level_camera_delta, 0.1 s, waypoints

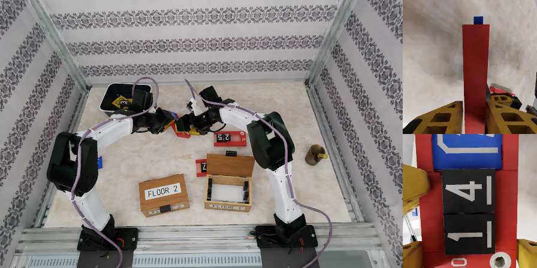R -94 806 558, -79 61 -3, 57 75 34, 70. L -149 783 588, 51 73 46, 65 -67 35, 16. Camera 893, -2 83 56, 100 3 0

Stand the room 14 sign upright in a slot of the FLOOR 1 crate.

R500499501500500500521 L500502498499500501490
